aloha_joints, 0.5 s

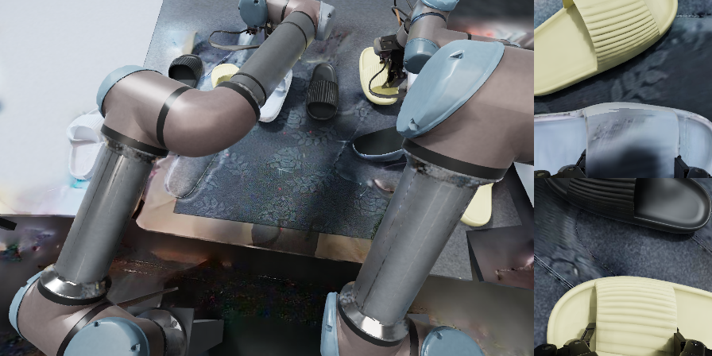R joints 74 -50 79 -131 -84 67, 782 -343 81, 23 3 -97, 96 14 23, 71. L joints 63 -27 32 -88 -91 79, 803 12 66, -12 3 -99, 96 -26 -12, 76. Camera 67 13 760, 44 2 -90, 2 -100 -1
[1.099, -0.473, 0.553, -1.532, -1.586, 1.372, 0.86, 1.287, -0.881, 1.379, -2.278, -1.470, 1.166, 0.81]

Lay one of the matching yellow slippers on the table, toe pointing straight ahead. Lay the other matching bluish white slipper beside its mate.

[1.166, -0.724, 0.802, -1.535, -1.581, 1.401, 0.42, 1.299, -1.055, 1.417, -2.050, -1.375, 0.601, 0.36]
